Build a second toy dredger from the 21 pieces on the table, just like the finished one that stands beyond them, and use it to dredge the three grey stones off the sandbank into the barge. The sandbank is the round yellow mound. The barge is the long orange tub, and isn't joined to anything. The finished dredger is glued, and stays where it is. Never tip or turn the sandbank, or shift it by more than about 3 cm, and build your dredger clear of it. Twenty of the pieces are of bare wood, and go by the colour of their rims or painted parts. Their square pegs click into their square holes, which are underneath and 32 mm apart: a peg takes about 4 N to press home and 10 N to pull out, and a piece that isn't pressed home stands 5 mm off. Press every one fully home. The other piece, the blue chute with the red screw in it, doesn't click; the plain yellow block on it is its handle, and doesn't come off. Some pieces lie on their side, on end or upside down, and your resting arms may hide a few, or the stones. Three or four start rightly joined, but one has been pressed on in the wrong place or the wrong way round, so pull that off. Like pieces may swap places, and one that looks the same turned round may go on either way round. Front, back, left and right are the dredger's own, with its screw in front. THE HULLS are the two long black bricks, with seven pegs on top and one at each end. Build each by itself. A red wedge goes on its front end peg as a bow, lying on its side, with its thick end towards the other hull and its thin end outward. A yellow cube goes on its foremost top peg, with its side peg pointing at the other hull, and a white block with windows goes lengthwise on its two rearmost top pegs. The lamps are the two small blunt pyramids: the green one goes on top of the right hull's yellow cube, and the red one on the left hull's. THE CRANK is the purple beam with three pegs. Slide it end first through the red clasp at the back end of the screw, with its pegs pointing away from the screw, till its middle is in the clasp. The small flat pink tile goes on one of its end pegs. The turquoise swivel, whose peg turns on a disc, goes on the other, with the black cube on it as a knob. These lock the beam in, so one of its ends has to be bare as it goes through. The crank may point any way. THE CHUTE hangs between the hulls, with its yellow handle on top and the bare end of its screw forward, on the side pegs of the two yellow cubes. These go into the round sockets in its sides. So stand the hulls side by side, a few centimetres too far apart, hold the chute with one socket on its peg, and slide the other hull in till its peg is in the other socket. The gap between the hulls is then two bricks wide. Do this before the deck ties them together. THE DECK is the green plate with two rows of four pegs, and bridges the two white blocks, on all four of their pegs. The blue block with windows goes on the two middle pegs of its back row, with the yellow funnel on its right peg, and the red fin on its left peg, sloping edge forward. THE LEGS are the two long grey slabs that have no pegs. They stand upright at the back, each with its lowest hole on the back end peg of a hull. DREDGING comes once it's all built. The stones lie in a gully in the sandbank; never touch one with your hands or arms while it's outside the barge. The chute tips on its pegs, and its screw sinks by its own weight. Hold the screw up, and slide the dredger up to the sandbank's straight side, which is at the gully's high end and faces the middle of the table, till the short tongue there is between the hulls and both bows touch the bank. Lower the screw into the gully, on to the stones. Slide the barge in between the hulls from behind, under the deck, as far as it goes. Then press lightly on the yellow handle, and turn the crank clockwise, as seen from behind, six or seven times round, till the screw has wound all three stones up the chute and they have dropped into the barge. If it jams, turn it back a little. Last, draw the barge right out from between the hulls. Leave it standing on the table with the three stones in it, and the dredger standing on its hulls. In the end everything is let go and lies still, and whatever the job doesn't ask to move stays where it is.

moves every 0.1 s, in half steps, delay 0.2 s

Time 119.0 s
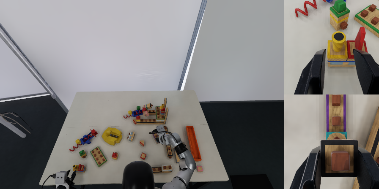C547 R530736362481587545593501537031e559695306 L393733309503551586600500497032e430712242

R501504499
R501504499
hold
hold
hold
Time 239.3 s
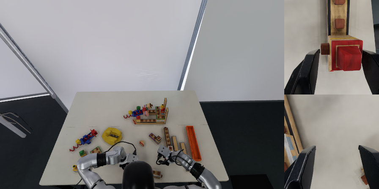C547 R527728326450583526547501588047e576682280 L478736315524596488480493402047e429682301

L507482499
L507492499
L508492500
L508492500
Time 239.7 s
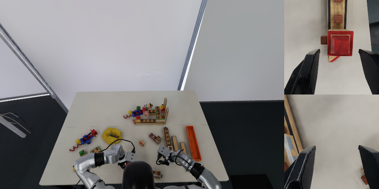C547 R527728326450583526547501588047e576682280 L477731315524596488480492402047e428679300

L507494501
L506496500
L504496501
hold
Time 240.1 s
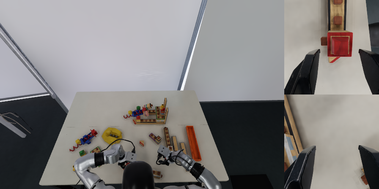C547 R527728326450583526547501588047e576682280 L477730315525596488479493402047e428679300

hold
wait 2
L506512497499498501500
L508524494
L507532496
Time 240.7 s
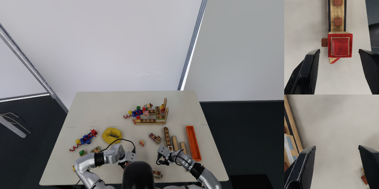C547 R527728326450583526547501588047e576682280 L478730315525596487478493403047e428679300

L504534496
L503532497
L500528497
L497518500
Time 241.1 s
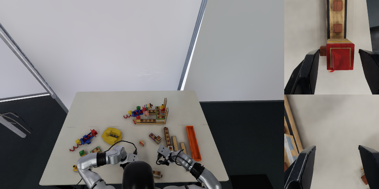C547 R527728326450583526547501588047e576682280 L480735314525596487478492403047e430682302

L496510501
L496506501500498503472
L496506501500498503472
L496506501500498503484
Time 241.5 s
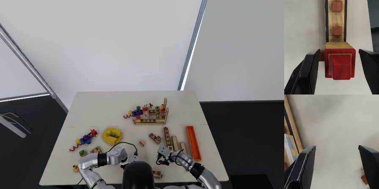C547 R527728326450583526547501588047e576682280 L481737313525596486479492403041e430684302

L496504501499500501488
L496504501499500501488
L496504501499500501488
L493514496497498503490
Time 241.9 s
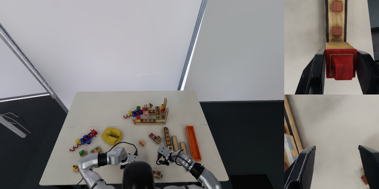C547 R527728326450583526547501588047e576682280 L481737313525596486478492403031e430684302

L491524492496496504490
L489528489489496509490
L489530486485496513490
L487528485493496510490
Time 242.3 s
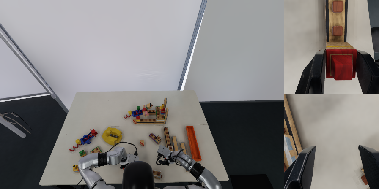C547 R527728326450583526547501588047e576682280 L481737314525596486478491403031e430684302

L486528480506496506490
L487524485501496496490
L484522487489494492490
L491514494489496497490
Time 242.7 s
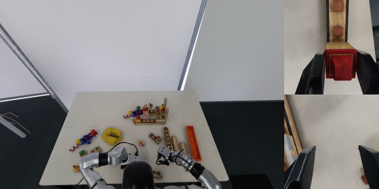C547 R527728326450583526547501588047e576682280 L481737314523596487478492403031e431684303

L497504497496498507490
L499500499499500507490
L497500497
hold
